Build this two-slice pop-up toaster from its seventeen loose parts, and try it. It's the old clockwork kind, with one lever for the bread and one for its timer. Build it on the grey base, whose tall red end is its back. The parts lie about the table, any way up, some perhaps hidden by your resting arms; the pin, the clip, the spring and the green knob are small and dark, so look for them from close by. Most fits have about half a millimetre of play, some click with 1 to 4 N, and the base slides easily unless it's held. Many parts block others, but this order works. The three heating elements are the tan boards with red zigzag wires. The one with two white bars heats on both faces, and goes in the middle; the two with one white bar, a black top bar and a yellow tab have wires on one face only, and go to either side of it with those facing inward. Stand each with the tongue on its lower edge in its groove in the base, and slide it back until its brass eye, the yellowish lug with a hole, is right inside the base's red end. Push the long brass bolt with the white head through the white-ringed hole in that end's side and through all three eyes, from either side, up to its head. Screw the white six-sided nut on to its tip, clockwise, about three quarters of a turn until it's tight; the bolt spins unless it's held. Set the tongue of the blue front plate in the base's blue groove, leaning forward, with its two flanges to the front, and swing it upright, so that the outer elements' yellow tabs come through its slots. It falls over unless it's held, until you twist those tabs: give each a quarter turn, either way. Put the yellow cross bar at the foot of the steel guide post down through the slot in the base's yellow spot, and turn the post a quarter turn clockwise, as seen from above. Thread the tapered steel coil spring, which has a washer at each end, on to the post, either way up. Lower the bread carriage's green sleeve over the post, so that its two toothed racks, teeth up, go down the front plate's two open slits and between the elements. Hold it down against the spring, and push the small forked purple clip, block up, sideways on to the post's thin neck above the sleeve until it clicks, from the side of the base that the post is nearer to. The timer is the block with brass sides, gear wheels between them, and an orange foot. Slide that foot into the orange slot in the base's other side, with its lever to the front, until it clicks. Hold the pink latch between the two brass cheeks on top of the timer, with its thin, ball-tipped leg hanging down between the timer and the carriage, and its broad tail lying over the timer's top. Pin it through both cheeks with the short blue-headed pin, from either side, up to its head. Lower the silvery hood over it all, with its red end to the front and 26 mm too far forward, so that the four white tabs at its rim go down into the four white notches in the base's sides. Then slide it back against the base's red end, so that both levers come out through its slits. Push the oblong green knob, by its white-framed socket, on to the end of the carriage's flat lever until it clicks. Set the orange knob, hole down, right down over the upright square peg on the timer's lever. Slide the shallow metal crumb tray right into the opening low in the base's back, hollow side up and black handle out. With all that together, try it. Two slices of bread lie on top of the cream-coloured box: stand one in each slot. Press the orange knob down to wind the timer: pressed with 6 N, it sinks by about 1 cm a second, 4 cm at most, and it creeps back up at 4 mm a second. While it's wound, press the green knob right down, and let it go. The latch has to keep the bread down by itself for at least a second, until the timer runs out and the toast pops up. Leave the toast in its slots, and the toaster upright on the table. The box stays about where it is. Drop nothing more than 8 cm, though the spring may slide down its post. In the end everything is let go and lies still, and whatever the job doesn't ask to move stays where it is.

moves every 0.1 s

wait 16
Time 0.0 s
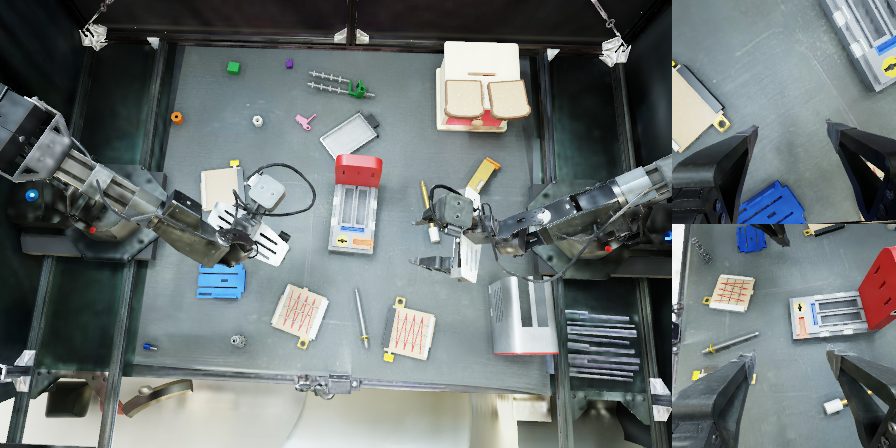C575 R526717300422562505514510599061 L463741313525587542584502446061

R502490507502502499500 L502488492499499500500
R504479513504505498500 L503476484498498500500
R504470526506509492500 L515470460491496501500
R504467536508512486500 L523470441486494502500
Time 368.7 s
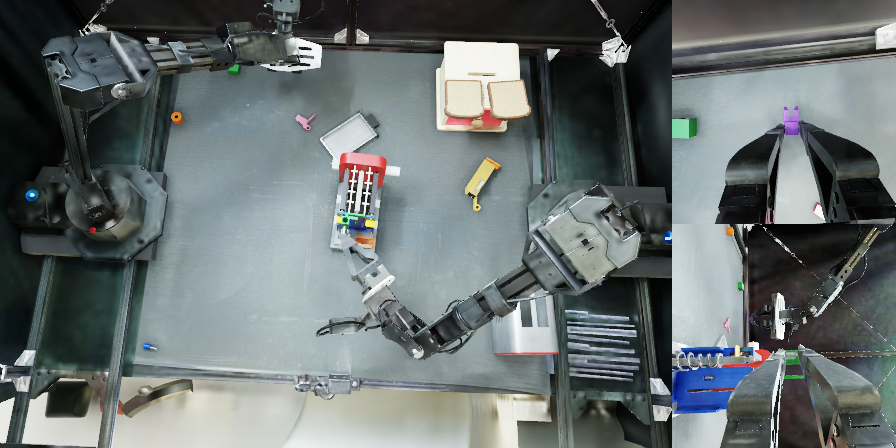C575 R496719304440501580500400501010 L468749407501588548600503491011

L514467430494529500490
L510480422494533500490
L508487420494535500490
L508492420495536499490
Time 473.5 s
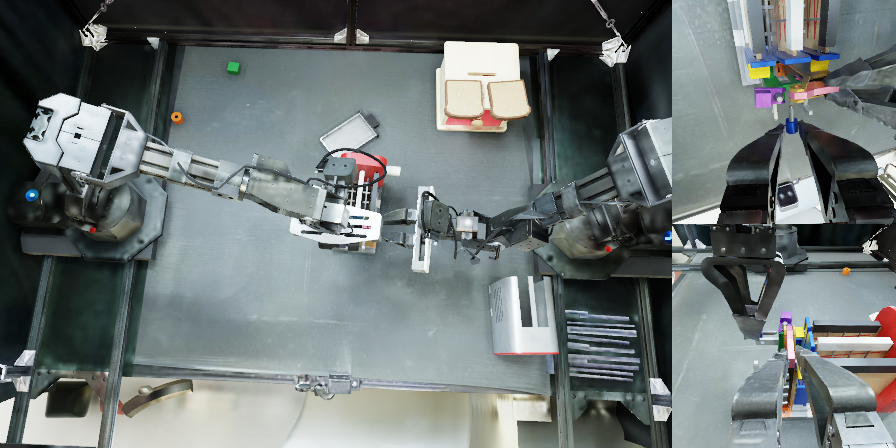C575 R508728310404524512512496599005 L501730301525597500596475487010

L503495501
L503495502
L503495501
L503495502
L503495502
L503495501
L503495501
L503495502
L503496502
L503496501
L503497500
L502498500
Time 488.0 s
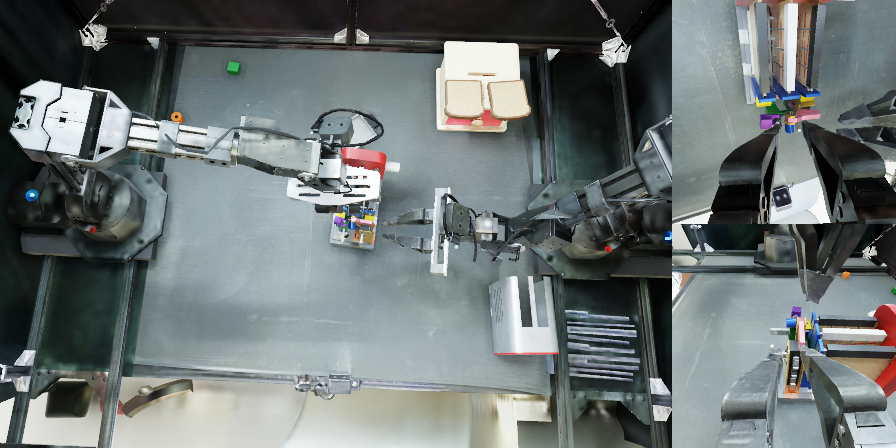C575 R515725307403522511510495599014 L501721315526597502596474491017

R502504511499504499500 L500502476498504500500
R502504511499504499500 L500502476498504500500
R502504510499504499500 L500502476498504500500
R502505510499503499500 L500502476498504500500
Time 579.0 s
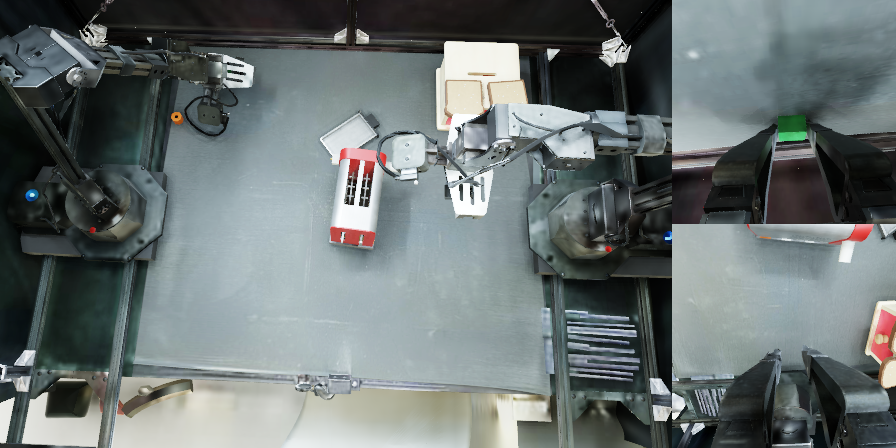C575 R540698317491600500505501600017 L436758411509586550402499518023

L500472502502499501490
L513456491501499500490
L526445482
L539450464499500497490
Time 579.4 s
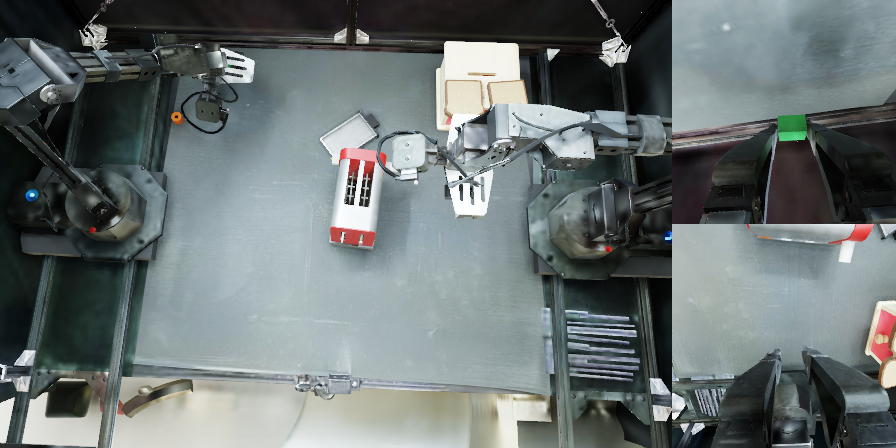C575 R540698317491600500505501600017 L438746406505587550401497516023

L545459451497501497490
L547469443497501498490
L546474440
L545477439
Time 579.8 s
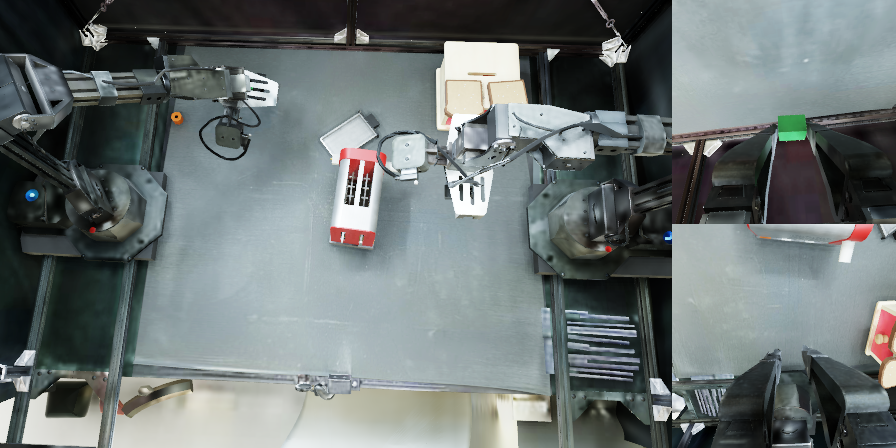C575 R540698317491600500505501600017 L452737385506588546401498516023

L545479438500500498490
L543480436
L541482435
L538485433
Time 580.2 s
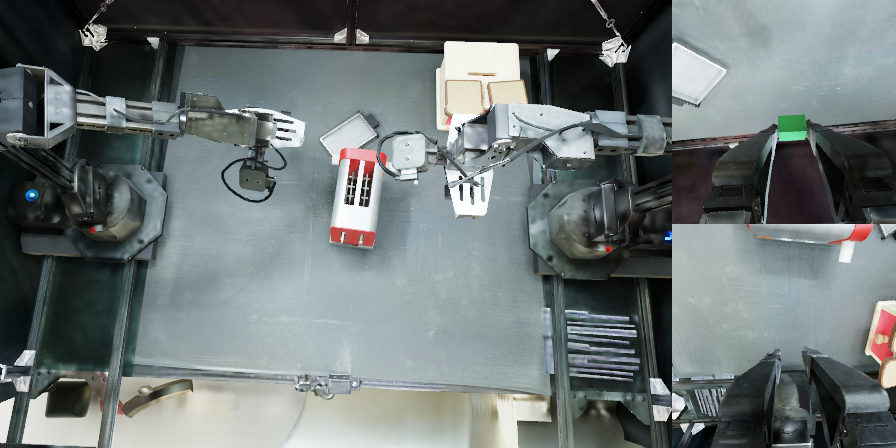C575 R540698317491600500505501600017 L465732362507589546401500515023

L535485431
L530485429501500499490
L527486427
L523487425
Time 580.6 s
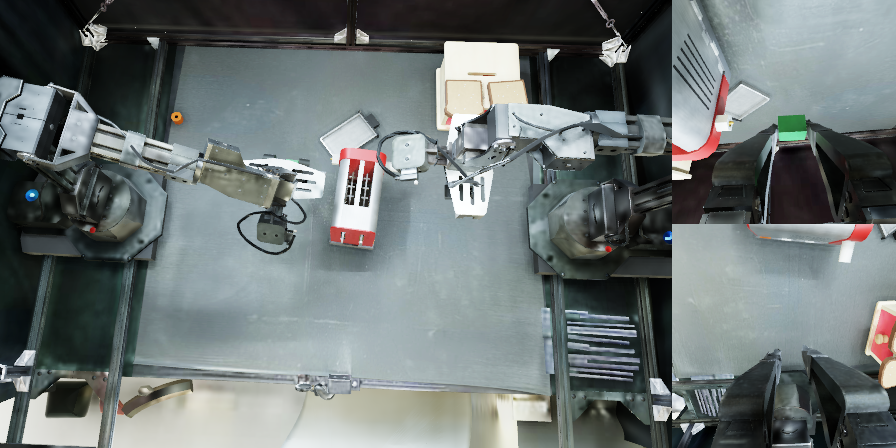C575 R540698317491600500505501600017 L474728336506588547401500514023

L520487424501500498490
L516487423
L515488422501501498490
L520489425
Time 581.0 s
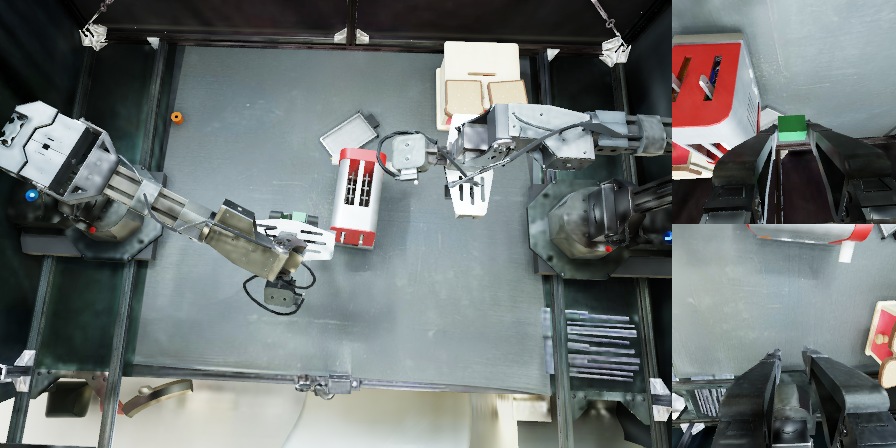C575 R540698317491600500505501600017 L478725309507587548401500514023

L526490429501501497490
L537500452
L546507473
L540516494
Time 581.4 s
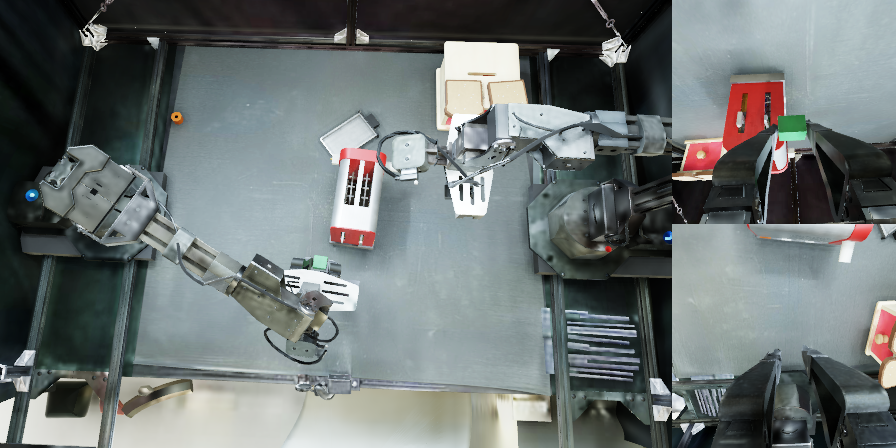C575 R540698317491600500505501600017 L489728293508587549401501515023

L532522507500500499490
L521520512
L513517512500500500490
L508506507
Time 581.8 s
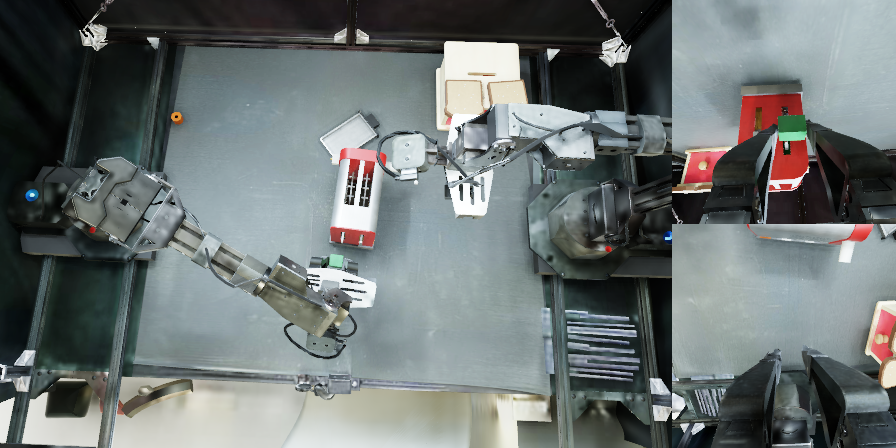C575 R540698317491600500505501600017 L494736295507587549401500514023

L505501505
L504496503
L503496502
L503496502
L503496502
L503495502
L503495502
L503496502
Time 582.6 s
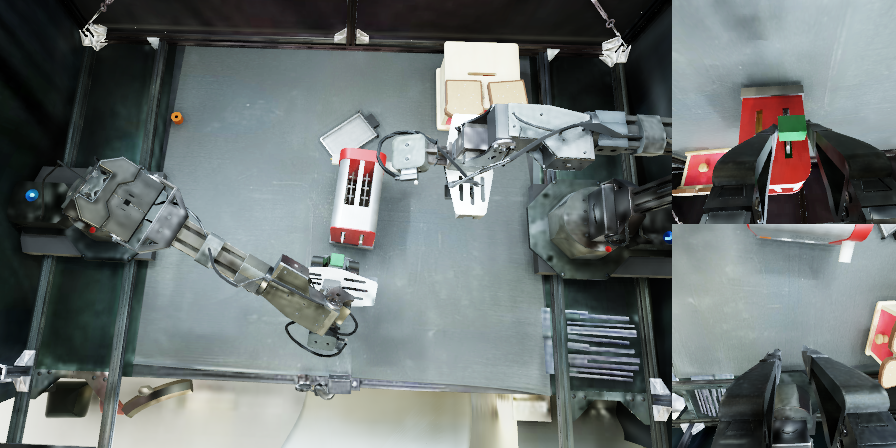C575 R540698317491600500505501600017 L495737296507587550401499515023

L503496502
L502497500
L502497500
L501497499
L501497499
L501497499
L501497499
L501497499
L501497499
L501497499
L501497499
L501497500
L501497499
L502498501
L502499503501500499490
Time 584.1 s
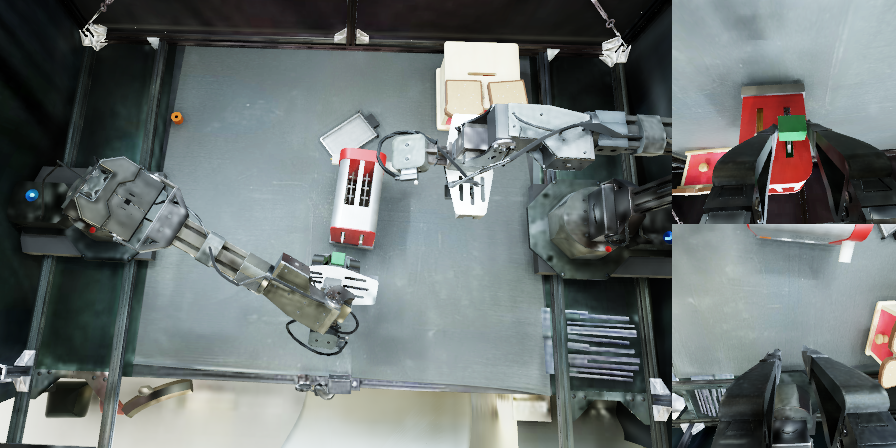C575 R540698317491600500505501600017 L495737297507586550401499515023

L502499504
L501500506
L500500507
L500500507
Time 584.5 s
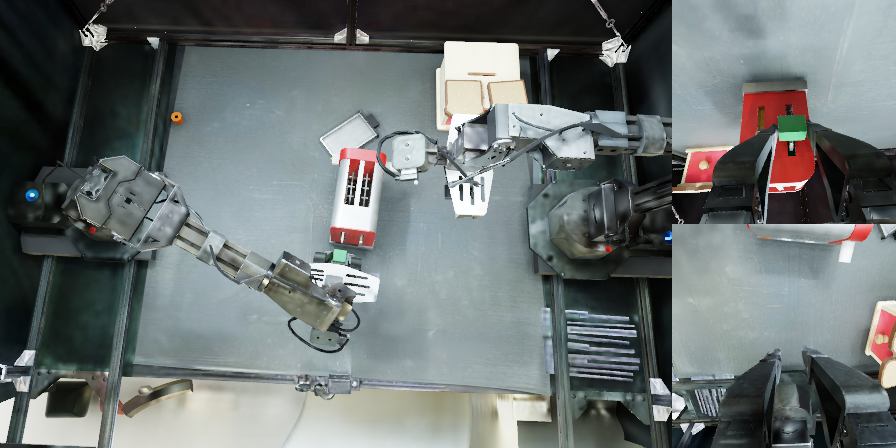C575 R540698317491600500505501600017 L496737298507586550401500515023

L500498504
L499498502
L499499502
L499498501
L499498502
L499498501
L499498501
L499498501
L499498501
L499498501
L499498501
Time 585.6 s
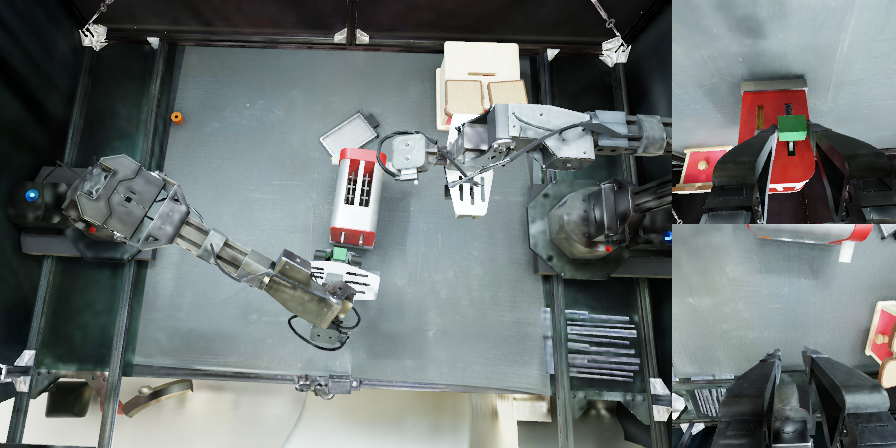C575 R540698317491600500505501600017 L496737299507586551401500515023

L500498501
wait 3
L500499502
L500499504
L500500504
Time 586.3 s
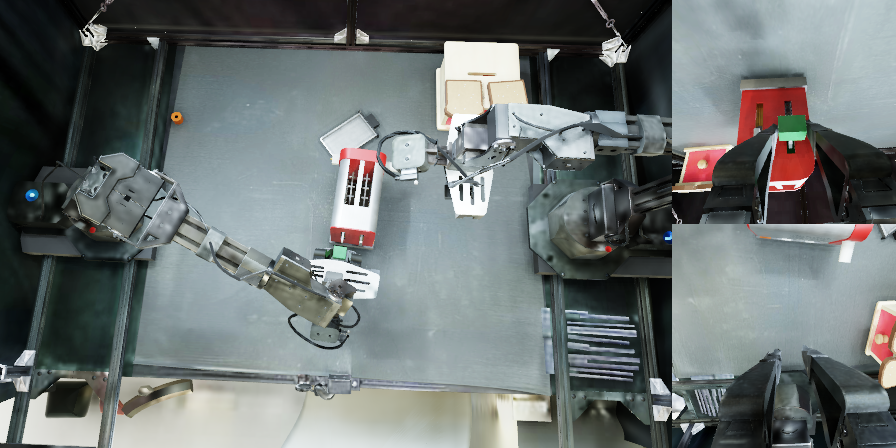C575 R540698317491600500505501600017 L496737300507586550401500515023

L500500504
L500501502
hold
hold
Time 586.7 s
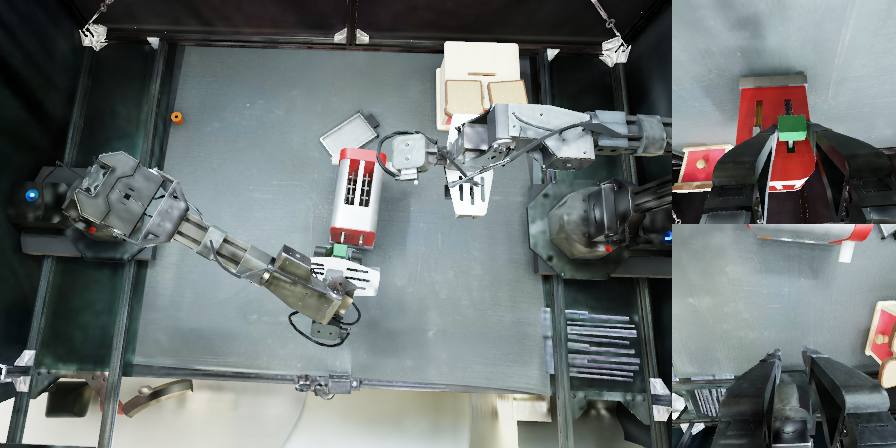C575 R540698317491600500505501600017 L496737301507586551401500514023

hold
L500500501
L500500502
L500500504
L501500505
L501499505
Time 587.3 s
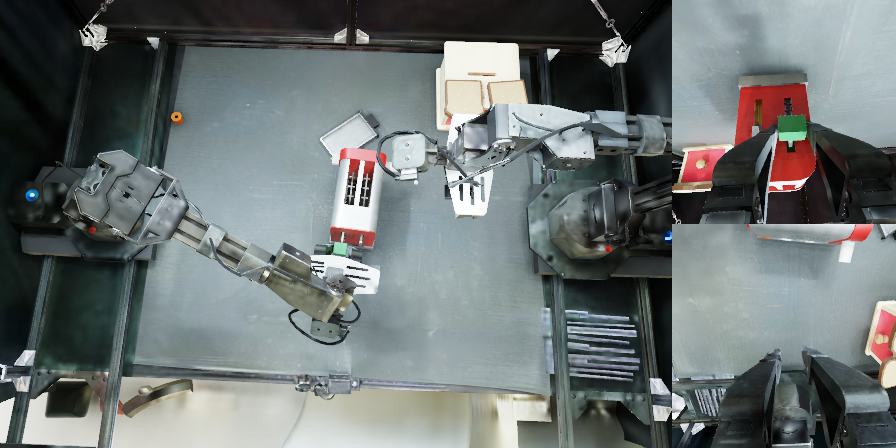C575 R540698317491600500505501600017 L496737302507586550401500515023

L500500505
L500499504
L500500504
L500500505
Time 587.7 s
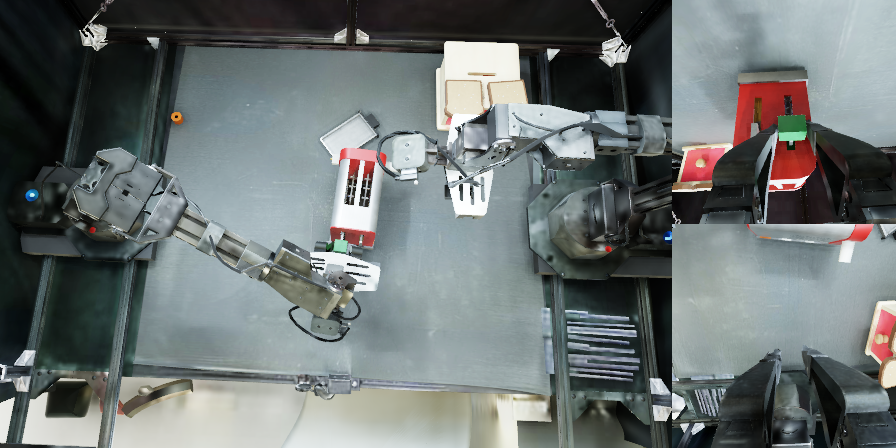C575 R540698317491600500505501600017 L496737303508586550401500515023

L501501505
L500501506
L501500505
L500500503
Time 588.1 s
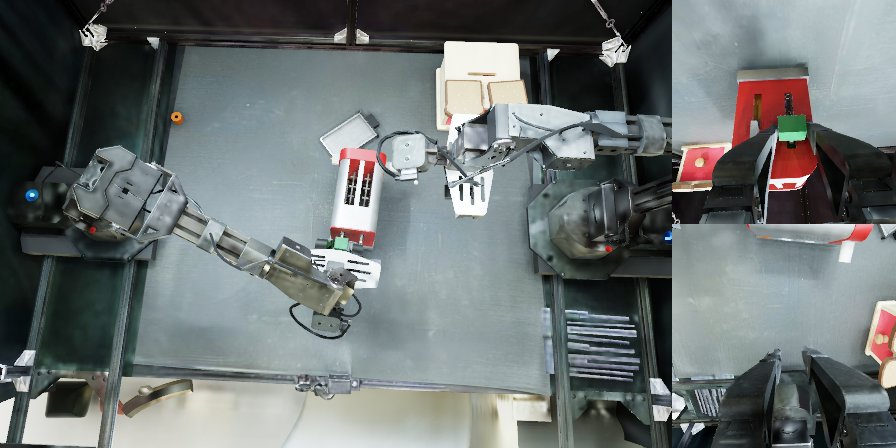C575 R540698317491600500505501600017 L497737304508586550401500515023

L500501502
L500501502
L500501503
L500501503
L500501503
L500500503
L500500503
L500500503
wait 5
L500501501
L500501502
L500501504
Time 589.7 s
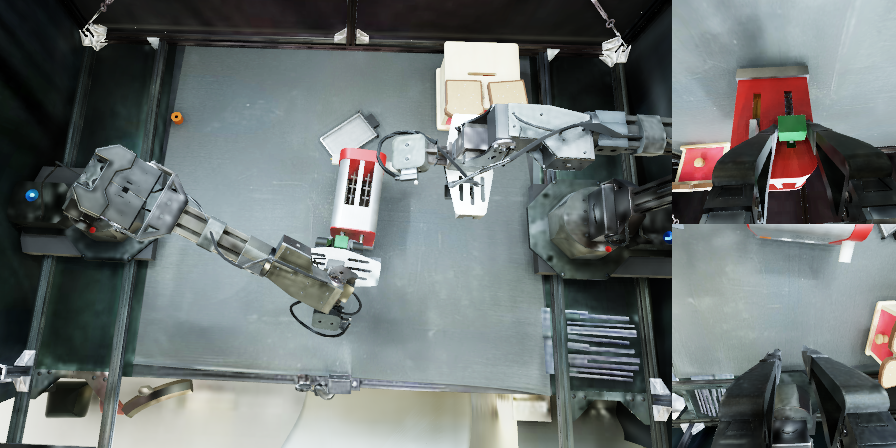C575 R540698317491600500505501600017 L497737305507586550401500515023

L500501504
L500500503
L500500501
L501501502
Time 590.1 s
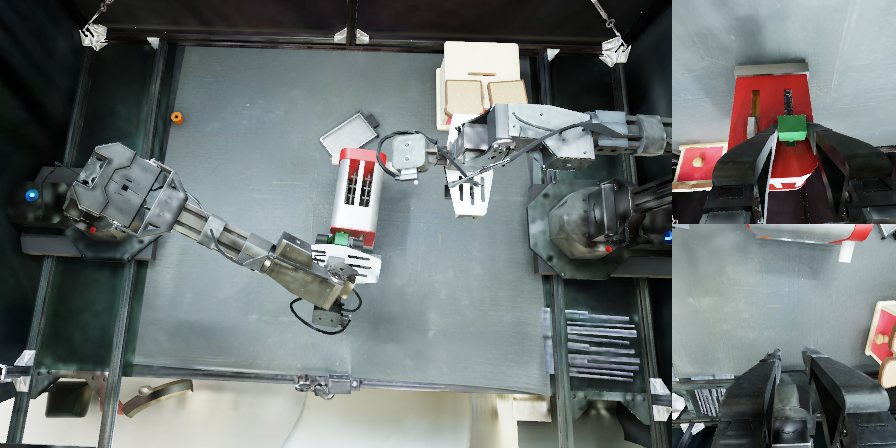C575 R540698317491600500505501600017 L497737306507586550401500515023

L501500503
L500501503
L500500502
L500500502
L500500502
L500500502
L500500502
L500500502
L500500502
L500500502
L501500502
L501501502
L501500502
L500500502
L500500501
L499500500
L499500500500500500514
L499500500500500500512
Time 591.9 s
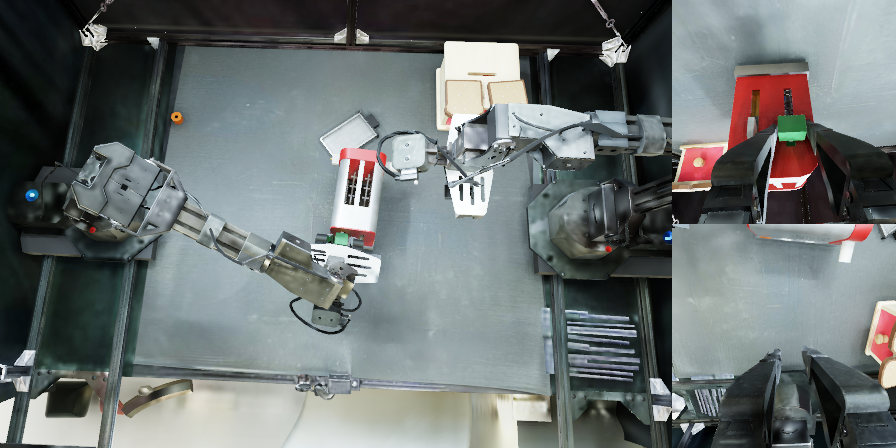C575 R540698317491600500505501600017 L497737306507586550401500515029

L499500500500500500510
L500499497
L500499497
L500499497
L501491489
L501482482499501499500
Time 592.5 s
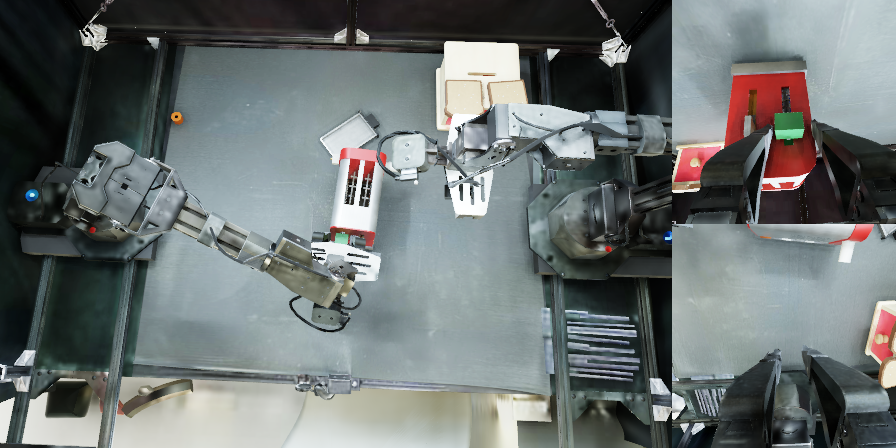C575 R540698317491600500505501600017 L496736307506586551401499514034

L501477478499502498500
L500476475499503498500
L498470477499503499500
L497465482500503499500
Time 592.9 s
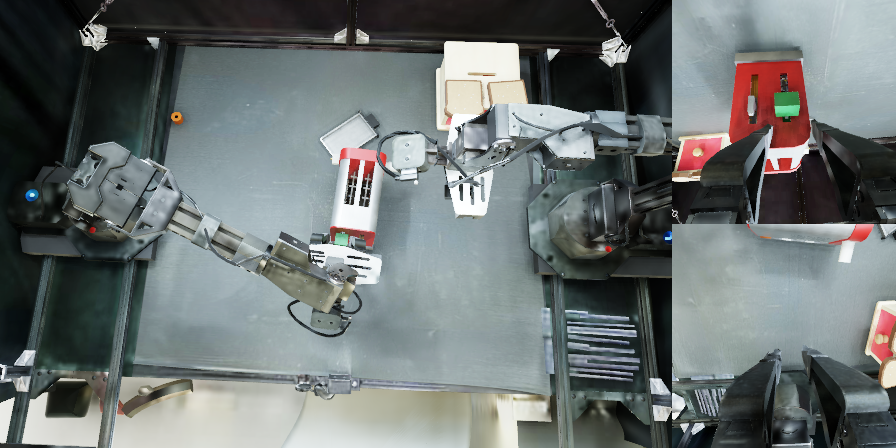C575 R540698317491600500505501600017 L496728305506586551401499513034

L480457484
L463452485
L450465503497496498500
L445482523495489498500
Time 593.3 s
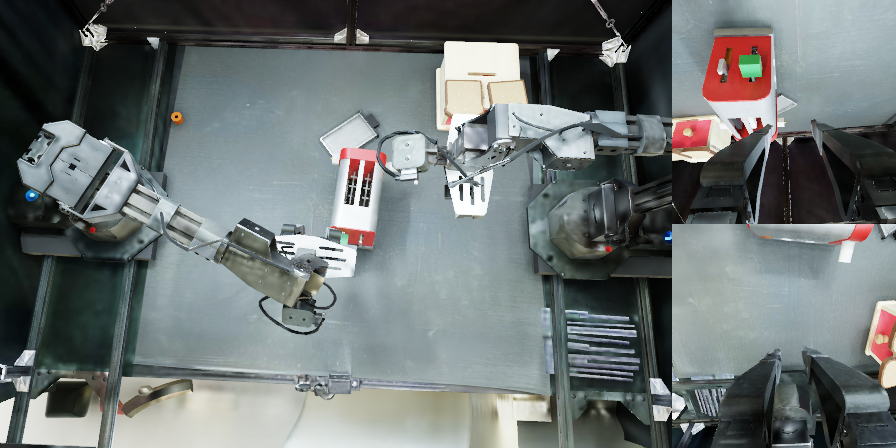C575 R540698317491600500505501600017 L483714306506586550401501510034

L450497545493478496508
L456505557492471495508
L457511560491466494505
L456513557491464494500
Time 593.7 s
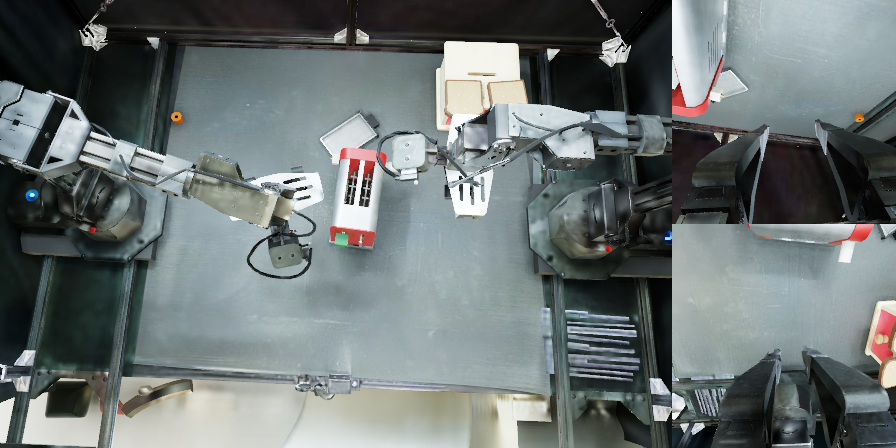C575 R540698317491600500505501600017 L467714329495591542404507472041

L454515552491461493500
L452517549491459492500
L448519545491456491500
L447520541491454491500
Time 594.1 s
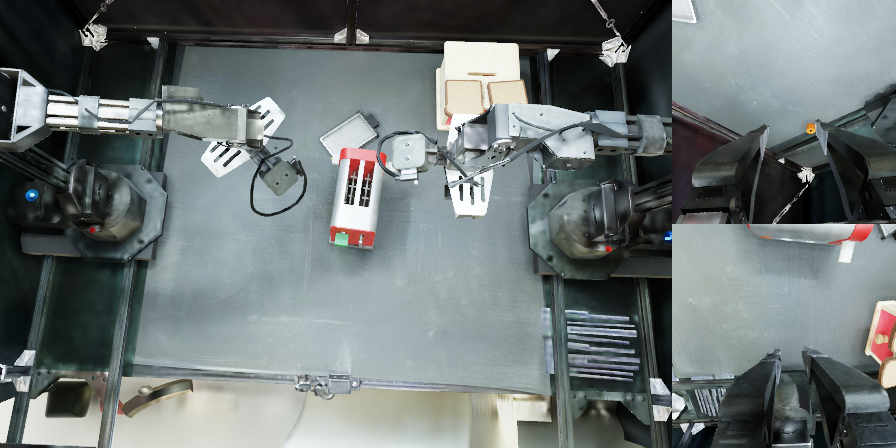C575 R540698317491600500505501600017 L451718347487595529428511432041

L446523536491453491500
L447524531492452491500
L449526527493452491500
L451527526493452491500
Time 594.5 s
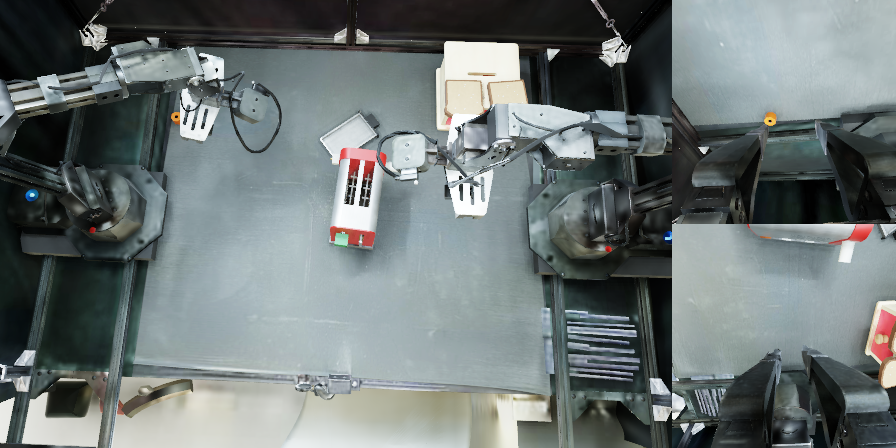C575 R540698317491600500505501600017 L429726363488599511490509401041

L453530528494453491500
L455532531495453491500
L460535528497459492500
L465538523497465494500
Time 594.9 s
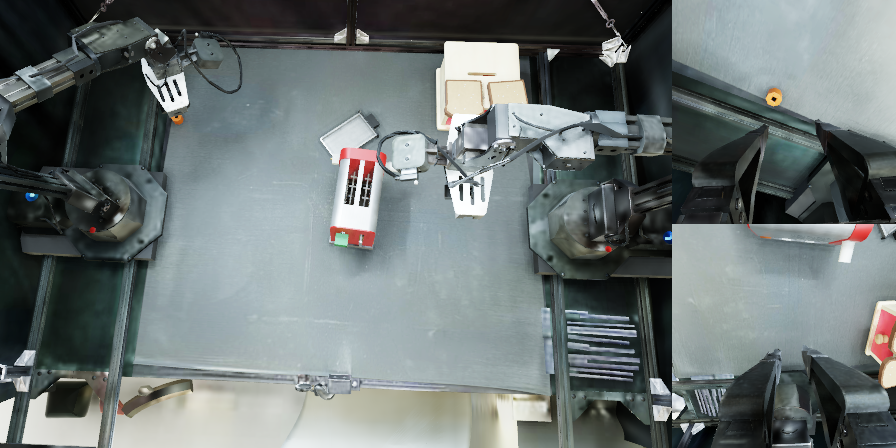C575 R540698317491600500505501600017 L411735375496600503545505411041

L477540514497476496500
L485541507497484497500
L494536501497492498500
L500530497497496499500
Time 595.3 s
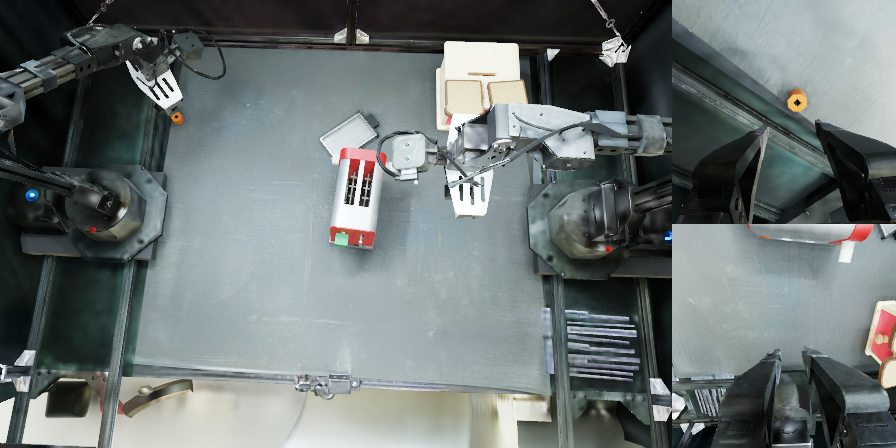C575 R540698317491600500505501600017 L405745379500600502561502421041

L503520495
L505513496
L505509495
L505508495
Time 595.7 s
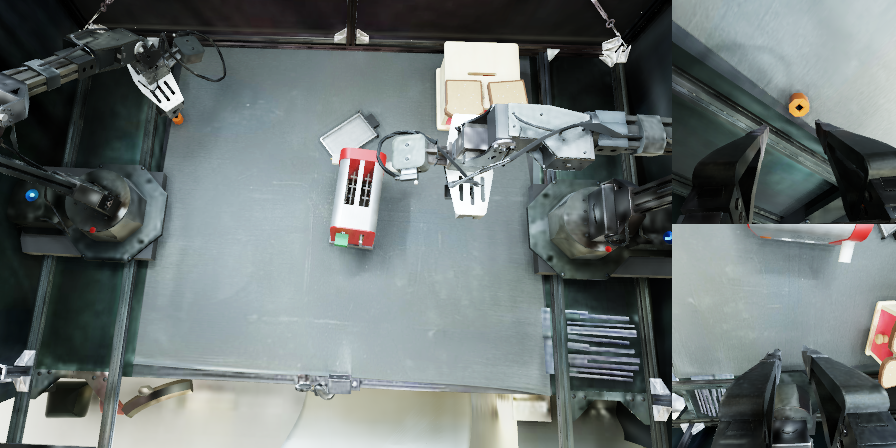C575 R540698317491600500505501600017 L404748379500600503562502421041

L504508495
L505508496
L505508496
L505508495
L505507496
L505507495
L505507495
L505507495
L505507495
L506509495497489500500
L507511494497477500500
L508513494497471500500
L508514493497470500500
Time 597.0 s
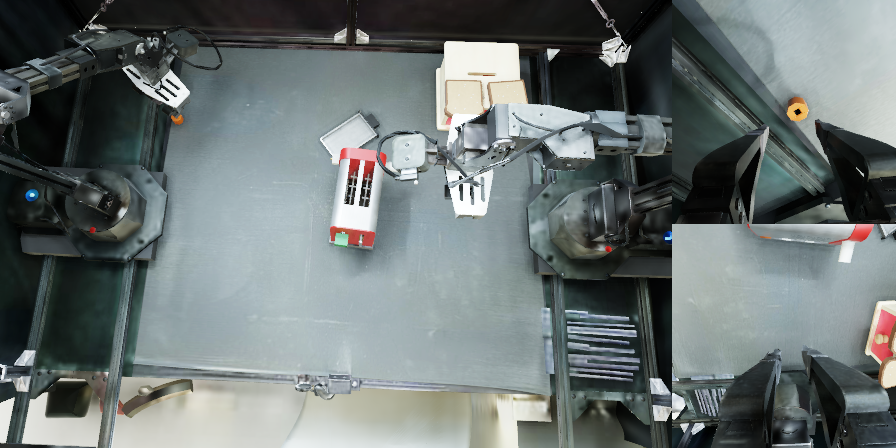C575 R540698317491600500505501600017 L405749379500600503582501443041

L508513493497471500500
L509513493497471500500
L509513493497471500500
L509513493497471501500
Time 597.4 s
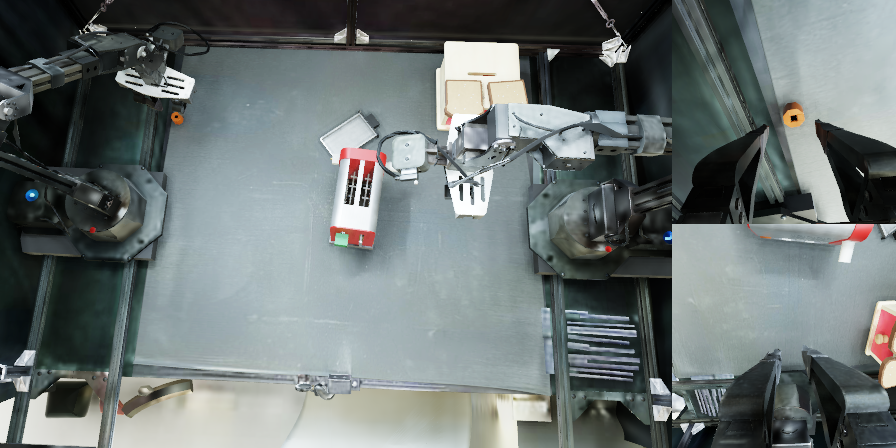C575 R540698317491600500505501600017 L406751379501600503598500480041

L508513493497483501500
L506514493497495501500
L505514494
L505513495497501501500
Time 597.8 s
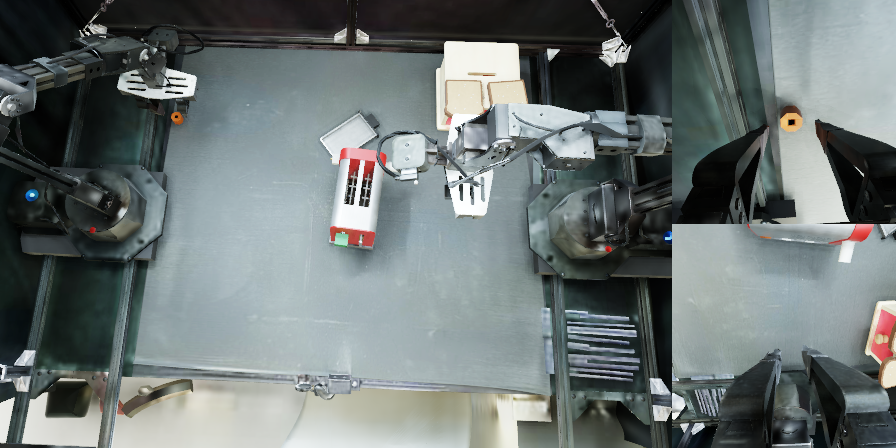C575 R540698317491600500505501600017 L407753379501600503600499491041

L505511494497501501500
L505509495497501501500
L505508494497502501500
L505508494497502501500
L505507495497502501500
L505508494497502501500
L505508494497502501500
L505507494497502501500
L505507494497502501500
L505507494497502501500
L505507494497502501500
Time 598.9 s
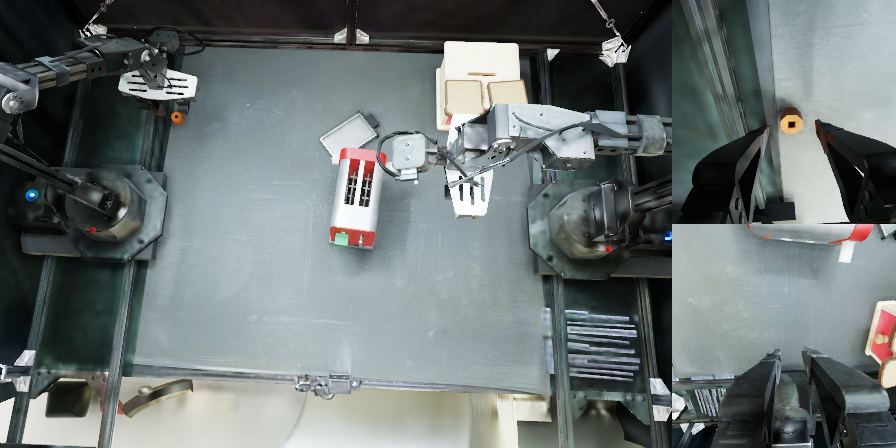C575 R540698317491600500505501600017 L407754378500600502600500491041

L505507494497502501500
L504505496
L503503498
L502502499
